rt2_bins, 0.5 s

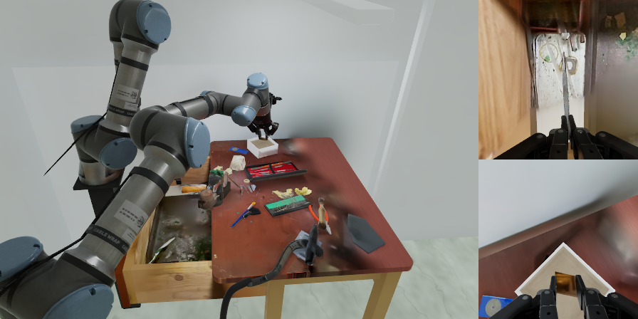R 652 436 67, 18 37 -91, 90 -43 0, 27. L 282 387 -102, 1 5 -100, -1 -100 -5, 5. Camera 386 -820 742, 11 84 -53, 99 -12 1

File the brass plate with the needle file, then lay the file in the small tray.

0 128 128 120 128 128 128 254 123 127 118 128 128 128 254
